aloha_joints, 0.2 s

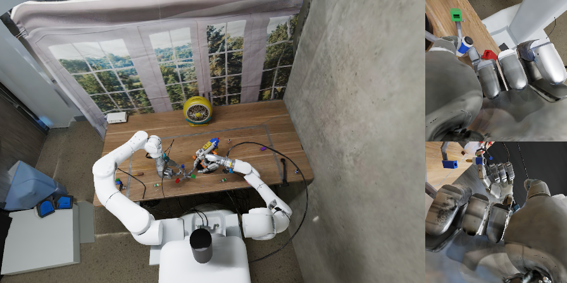R joints -44 -40 -34 -90 22 39 37, 400 28 232, -48 85 -24, -85 -51 -12, 29, tips -37 -146 238, -35 -184 238, -11 -149 138, 8 -150 135, 27 -154 126. L joints -39 52 114 -86 -171 68 63, 430 139 143, -17 -86 -49, -50 50 -70, 13, tips -50 155 230, -49 177 230, -27 152 133, -6 155 129, 17 164 122. Camera -182 -35 1406, 55 -3 -84, -7 -100 -1
[-0.679, 0.912, 1.998, -1.505, -2.979, 1.179, 1.097, 0.14, -0.050, 0.155, 0.230, -0.049, 0.177, 0.230, -0.027, 0.152, 0.133, -0.006, 0.155, 0.129, 0.017, 0.164, 0.122, -0.774, -0.696, -0.602, -1.564, 0.378, 0.686, 0.647, 0.31, -0.037, -0.146, 0.238, -0.035, -0.184, 0.238, -0.011, -0.149, 0.138, 0.008, -0.150, 0.135, 0.027, -0.154, 0.126]

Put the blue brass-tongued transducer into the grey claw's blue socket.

[-0.749, 0.873, 2.078, -1.522, -3.027, 1.120, 1.083, 0.00, -0.050, 0.155, 0.230, -0.049, 0.177, 0.230, -0.027, 0.152, 0.133, -0.006, 0.155, 0.129, 0.017, 0.164, 0.122, -0.774, -0.696, -0.602, -1.564, 0.378, 0.686, 0.647, 0.34, -0.037, -0.147, 0.238, -0.035, -0.183, 0.238, -0.011, -0.149, 0.138, 0.008, -0.150, 0.135, 0.027, -0.154, 0.126]
